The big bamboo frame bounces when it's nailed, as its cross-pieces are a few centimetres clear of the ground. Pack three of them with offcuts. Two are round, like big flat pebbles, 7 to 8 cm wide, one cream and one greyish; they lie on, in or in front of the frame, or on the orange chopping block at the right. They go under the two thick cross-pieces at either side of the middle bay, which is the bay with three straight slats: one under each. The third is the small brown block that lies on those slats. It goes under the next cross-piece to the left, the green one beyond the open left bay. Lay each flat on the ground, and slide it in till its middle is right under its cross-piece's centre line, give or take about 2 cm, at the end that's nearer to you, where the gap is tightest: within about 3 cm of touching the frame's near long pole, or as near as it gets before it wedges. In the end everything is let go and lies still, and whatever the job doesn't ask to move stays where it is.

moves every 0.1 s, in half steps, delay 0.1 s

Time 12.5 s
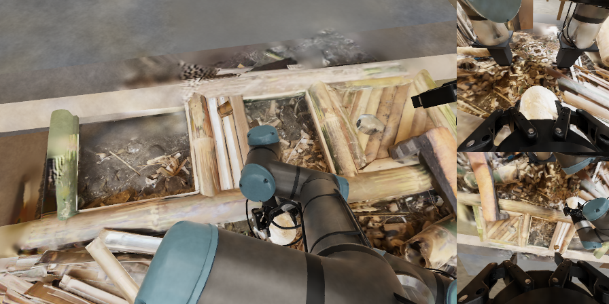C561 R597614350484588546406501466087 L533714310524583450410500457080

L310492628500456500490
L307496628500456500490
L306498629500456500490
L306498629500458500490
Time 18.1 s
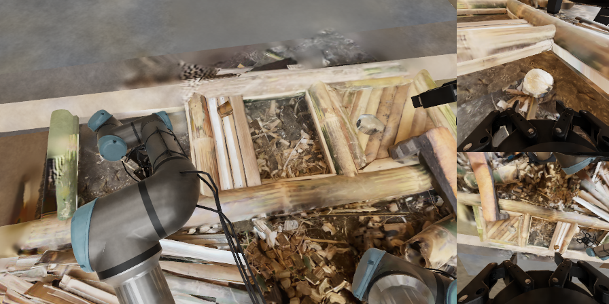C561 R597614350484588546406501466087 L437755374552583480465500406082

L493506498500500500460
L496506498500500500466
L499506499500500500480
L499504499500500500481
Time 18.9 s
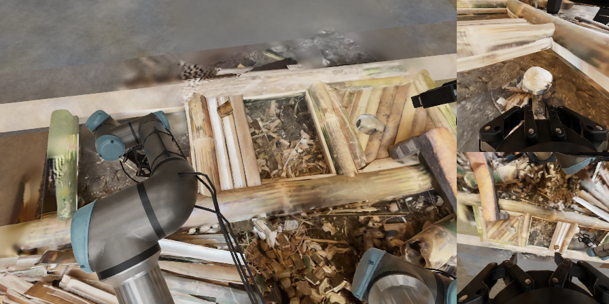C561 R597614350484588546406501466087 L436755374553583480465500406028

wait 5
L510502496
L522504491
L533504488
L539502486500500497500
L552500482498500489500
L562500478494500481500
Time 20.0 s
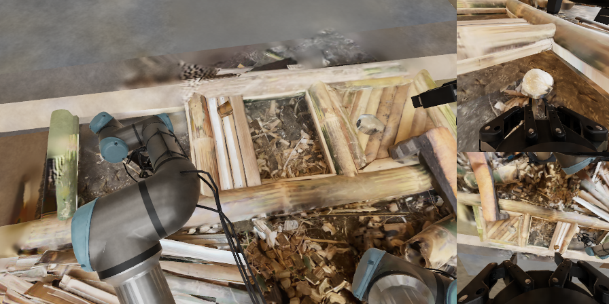C561 R597614350484588546406501466087 L438756373553583480465499406028

L570498473491500473500
L576496470488500470500
L579498467488500467500
L582502465487500466500
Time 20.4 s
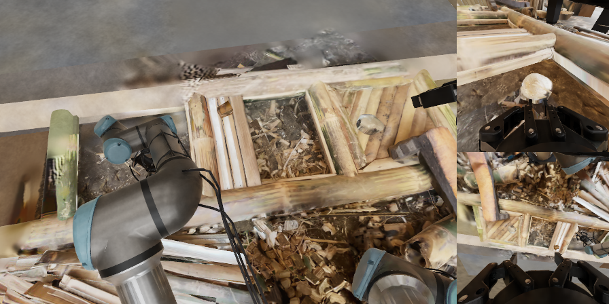C561 R597614350484588546406501466087 L447756370560576477465500406028

L582502465487500466500
L582500465488500467500
L576500467488500470500
L570500470490500471500
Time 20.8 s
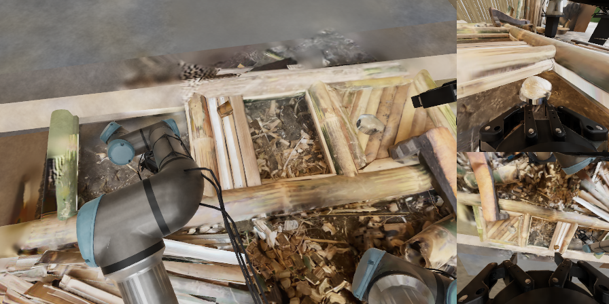C561 R597614350484588546406501466087 L457755366570566474465500406028

L559502475491500478500
L549502479492500483500
L540502484495500486500
L536502486496500490500
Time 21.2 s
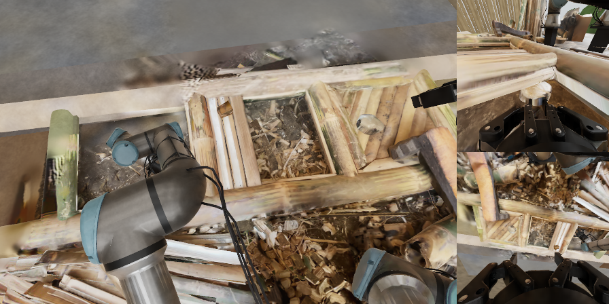C561 R597614350484588546406501466087 L464755363576558471465500406028

L532502487496500490500
L532502487497500491500
L524502491497500494500
L516502493
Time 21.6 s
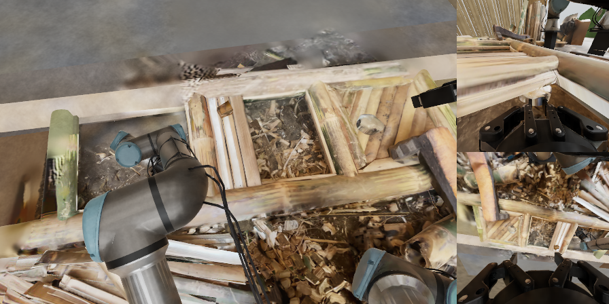C561 R597614350484588546406501466087 L468755361579554471465500406028

L510500496
L504500499
hold
hold
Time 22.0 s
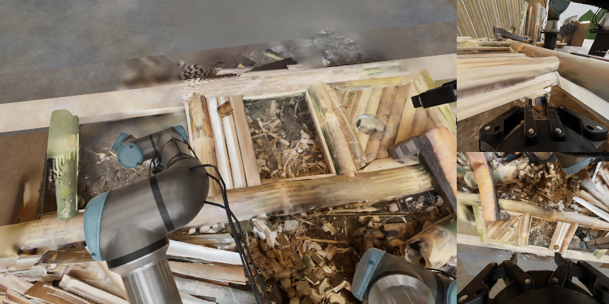C561 R597614350484588546406501466087 L469756360579553470465500406028

hold
L477498508504500507500
L454498518508500517500
L427490527512500530500
L407480535516500540500
L394452542521498554500
L385428541525498565500
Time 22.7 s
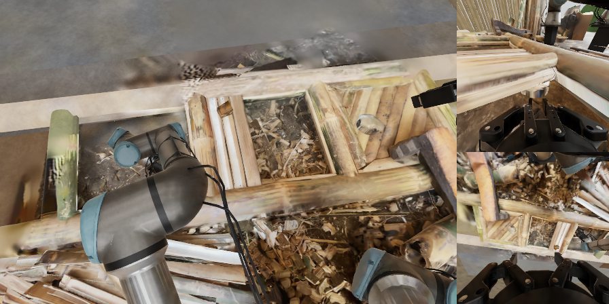C561 R597614350484588546406501466087 L463755363573562472465500406028

L398388537527498576500
L414354531531498583500
L442332529533512576538
L466320529534524566538
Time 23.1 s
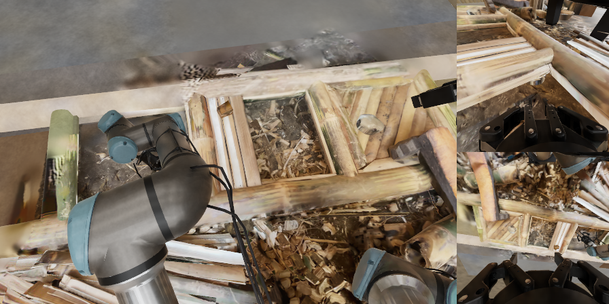C561 R597614350484588546406501466087 L451743368552583480464500407028

L490326531532548546538
L507336534530568529538
L528352548526584516527
L545366560522592509512
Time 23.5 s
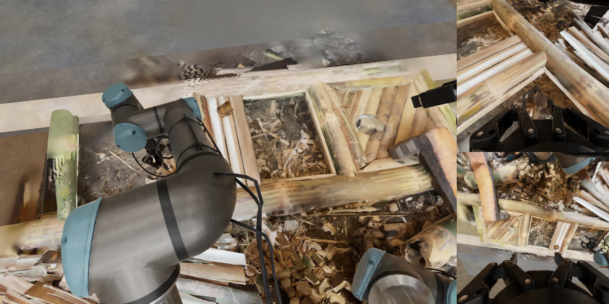C561 R597614350484588546406501466087 L448723371529595486449503414059

L553396568521596505500
L556420571520600504500
L560448576518602502500
L564466580518604502500
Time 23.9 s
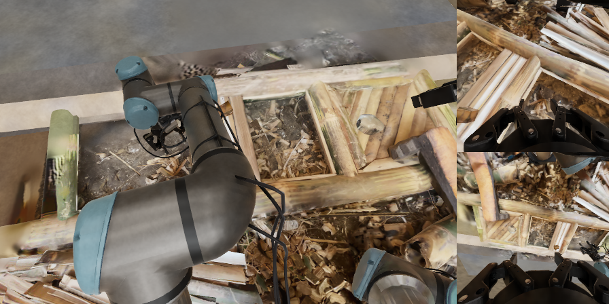C561 R597614350484588546406501466087 L454710379521597484420508441065

L571482587518604502500
L576496593518604502500
L581502599518604502500
L584506602518606502500
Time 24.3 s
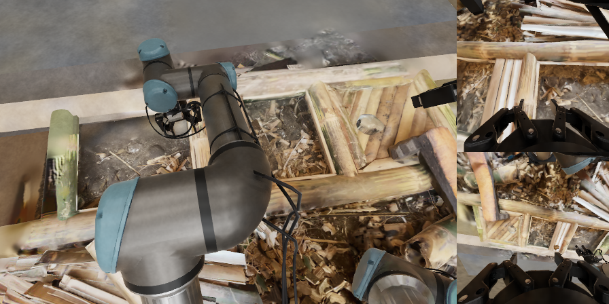C561 R597614350484588546406501466087 L461706387514598485403510476065

L587506605518606502500
L587508605518606502500
L585508606518606502500
L584508605518604502500
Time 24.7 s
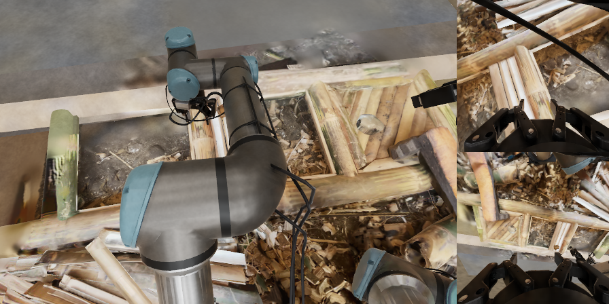C561 R597614350484588546406501466087 L473707401507599488404510526065

L579510596518604502500
L571512587518604502500
L561514574517600503500
L553518566517594503500
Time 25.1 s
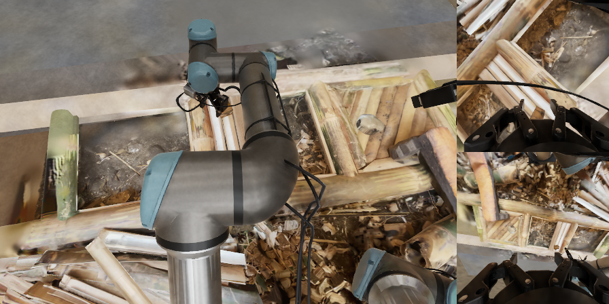C561 R597614350484588546406501466087 L483708413502600494424506565065

L556536568513568502500
L560556576508546500500
L553568566504526502500
L543574555503512500500
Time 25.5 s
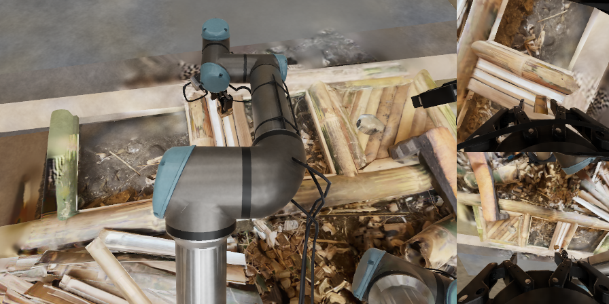C561 R597614350484588546406501466087 L490711421500600499448501585065

L528558536
L515540522
L508524512
L503514506
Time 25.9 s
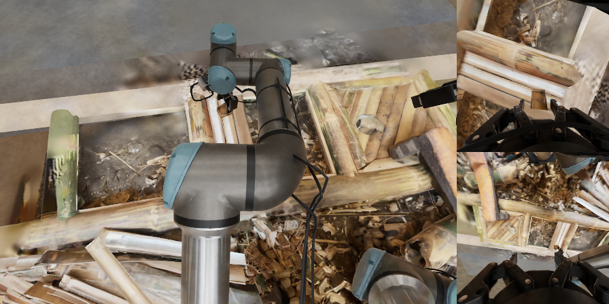C561 R597614350484588546406501466087 L494718426500600500451500587065

L501508504
L500504503
hold
hold
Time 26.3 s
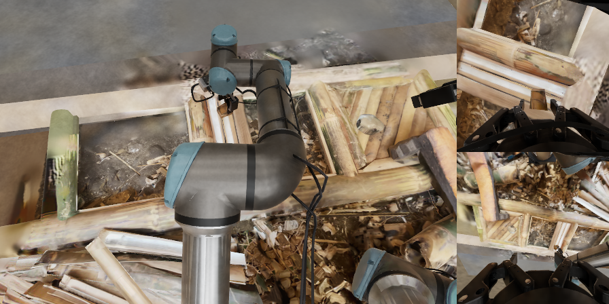C561 R597614350484588546406501466087 L494720426500600500451500587065

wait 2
L497510500
L494520503499502501500
L494532503
L493540501
L493542501
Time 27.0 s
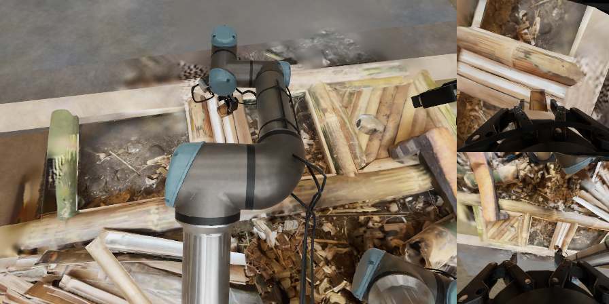C561 R597614350484588546406501466087 L494721427500600500451500587065

L496544501
L497544500
L499544499
L497534497
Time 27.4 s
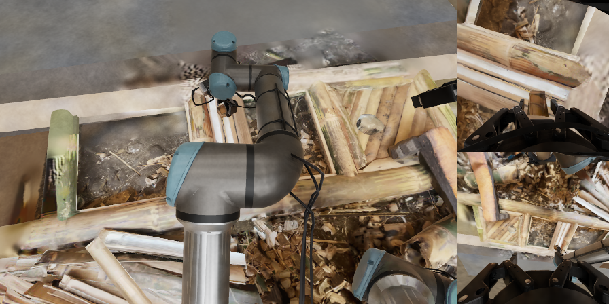C561 R597614350484588546406501466087 L494726427500600500452500588065

L497524497
L497514497500502500460
L497508497500502500460
L497506497500502500460
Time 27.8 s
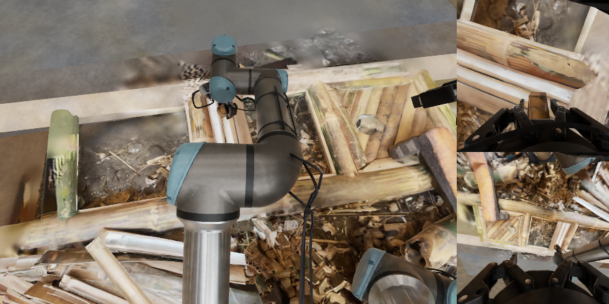C561 R597614350484588546406501466087 L493729427500600500452500588065

L499504499
L499502499500500500460
L500500500500500500460
L500500500500500500467
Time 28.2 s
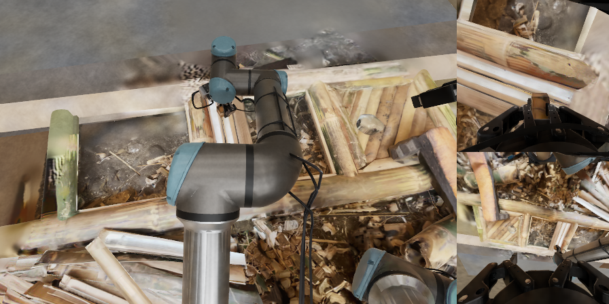C561 R597614350484588546406501466087 L493730427500600500453500588033

L500500500500500500467
L500500500500500500467
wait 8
L500470500
L499442499
L483404488500496500490
L467370482
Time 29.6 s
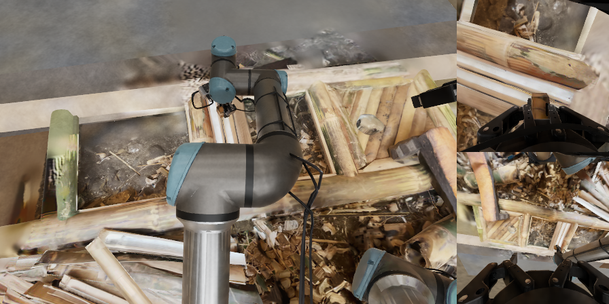C561 R597614350484588546406501466087 L493729426500600499453501588033

L427380456501494499490
L391402433500492500490
L359436410500490500490
L337460395500490500490
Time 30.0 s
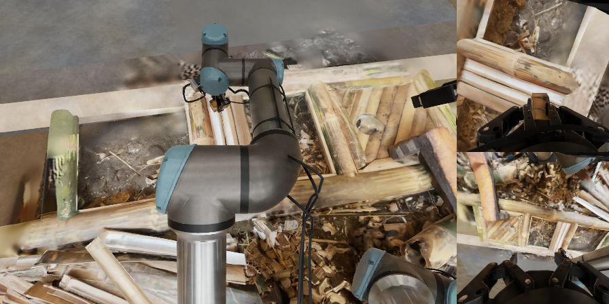C561 R597614350484588546406501466087 L488717423500600500451500587033

L323478386500488500490
L316486382501490499490
L312492380503490500490
L310494379503490500490
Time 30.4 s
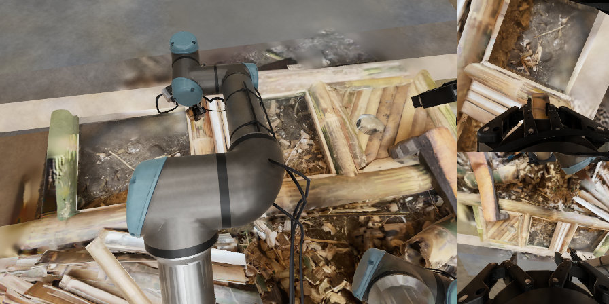C561 R597614350484588546406501466087 L465713409500600499447501585033

L310494379501490501490
L310496379500490500490
L310496379500490500490
L310496379500488500490
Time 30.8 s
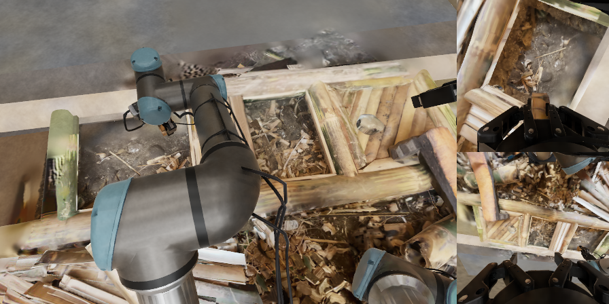C561 R597614350484588546406501466087 L442713394500600499444501583033

L310496379500488500490
L310496379501488501490
L309496377501490501490
L309496377501490501490
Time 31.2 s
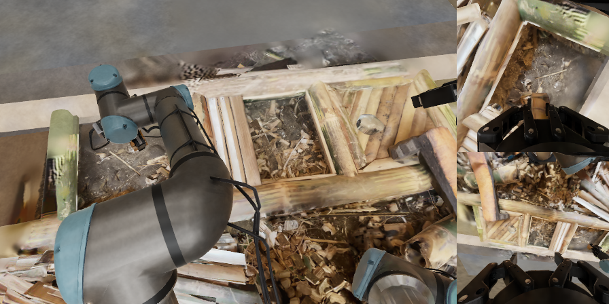C561 R597614350484588546406501466087 L419714380500600499440501580033

L316512382501490501490
L323530386501488499490
L351570404500490500490
L374604418500492500490
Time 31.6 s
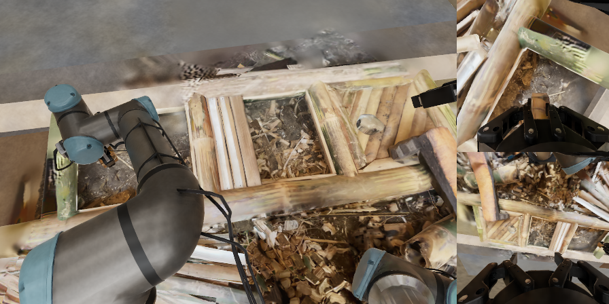C561 R597614350484588546406501466087 L397716365500600499436500577033

L409636440
L436658458
L457654472
L472646479500498500490
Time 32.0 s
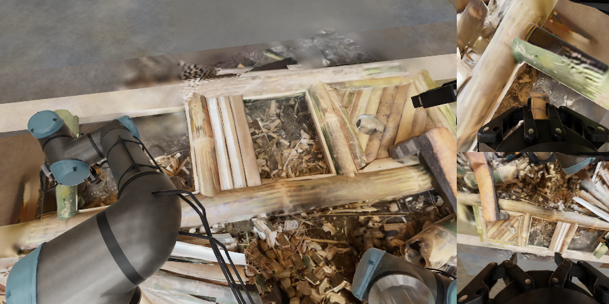C561 R597614350484588546406501466087 L385728357500600499435500576033

L484620485
L489596491
L493578493
L496566496
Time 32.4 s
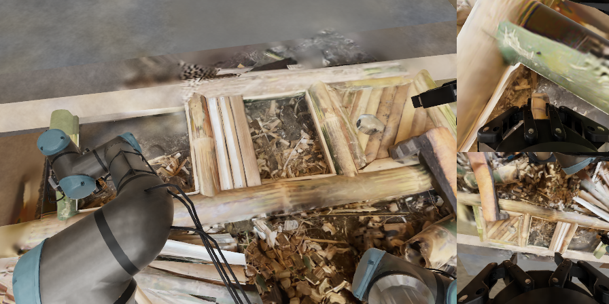C561 R597614350484588546406501466087 L381746355500600499434501575033

L497560500
L499556501
L499540501
L497526503
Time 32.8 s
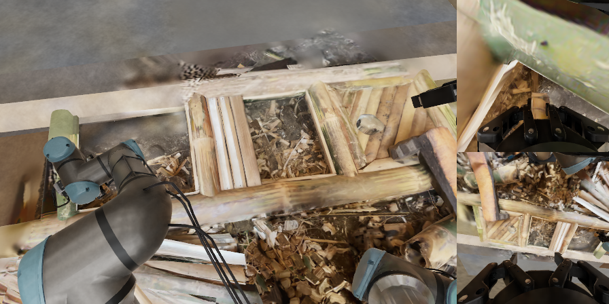C561 R597614350484588546406501466087 L381754354500600499434501575033

L497512503
L498504504
L498500504
L498498504
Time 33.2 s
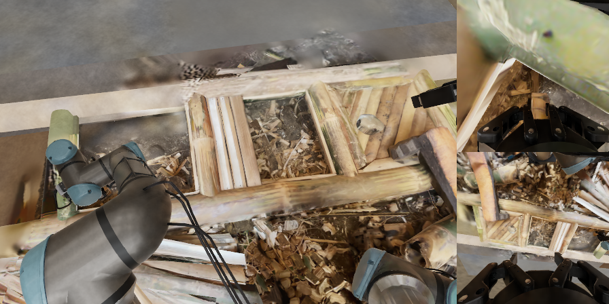C561 R597614350484588546406501466087 L381757354500600499434501575033

L498498504
L500498503
hold
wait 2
L500498500500498500527
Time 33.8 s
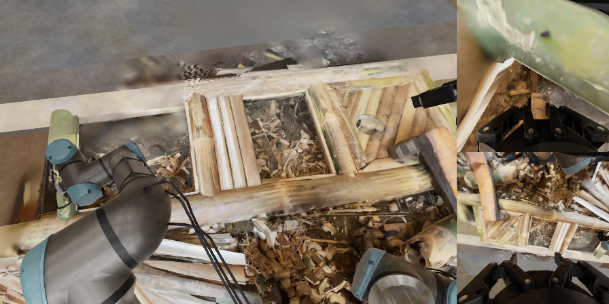C561 R597614350484588546406501466087 L381757354500600499434500575033

L500498500500500500527
L500498500500500500527
L500498500500500500527
L500498500500500500524
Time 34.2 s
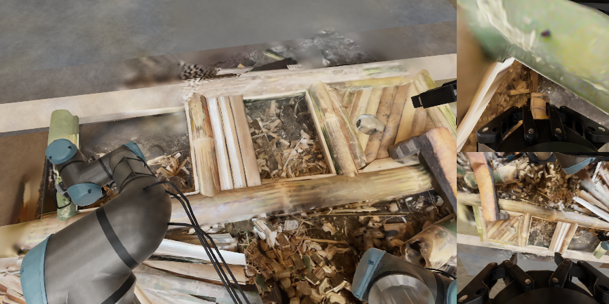C561 R597614350484588546406501466087 L381757355500600499434500575042

L500498500500500500509
hold
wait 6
L515500513488500514500
L529500525475500529500
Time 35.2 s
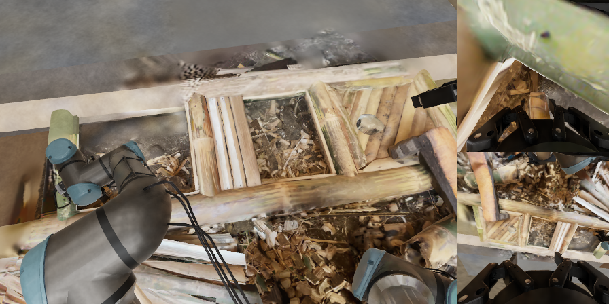C561 R597614350484588546406501466087 L381756355500600499434500575059

L544498538460500545500
L555494547451500556500
L556492549450500558500
L553494549453500555500
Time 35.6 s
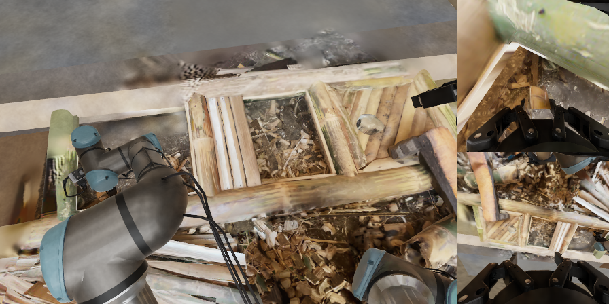C561 R597614350484588546406501466087 L386756358485598485434501575059

L538498535465500541460
L525498523476500527460
L514500512487500515460
L505502506494500508490
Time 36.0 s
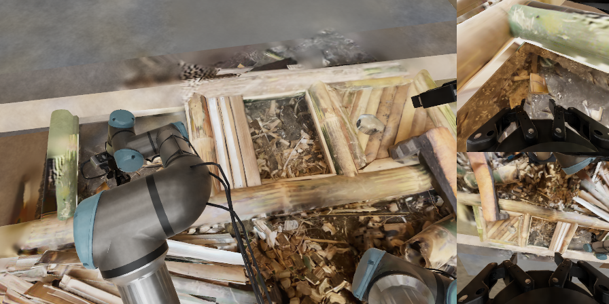C561 R597614350484588546406501466087 L391755363467590470433500575054

L503504503497500503460
L501504501499500501473
L500504500500500500488
L500504500500500500488
